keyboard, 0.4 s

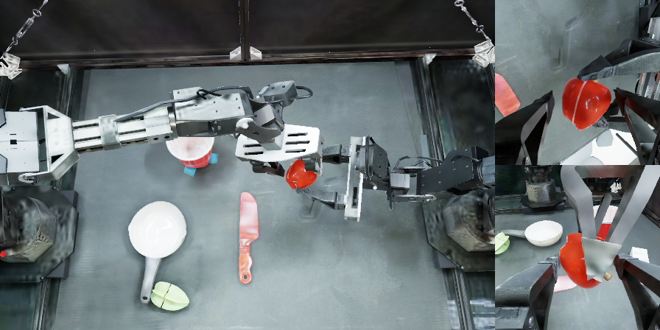R 94 774 264, -98 15 15, 15 -1 99, 54. L 87 771 270, 47 88 -7, 87 -48 -14, 66. Camera 948, -1 94 34, 100 1 0

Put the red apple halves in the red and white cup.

R> x41 L> d2 w1 x53
